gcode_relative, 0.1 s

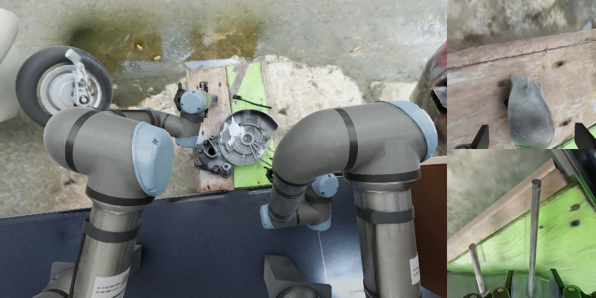R 414 -257 223, 23 41 -88, -87 49 1, 41. L 686 32 208, 36 -2 -93, 93 3 35, 88. Camera 342 -102 1192, 13 4 -99, 6 -100 -4

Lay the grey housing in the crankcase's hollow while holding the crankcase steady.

T1 G91 G1 X0.0 Y0.0 Z0.0 A0.0 B0.0 C0.0 S40.3
T2 G91 G1 X1.3 Y-0.2 Z-3.2
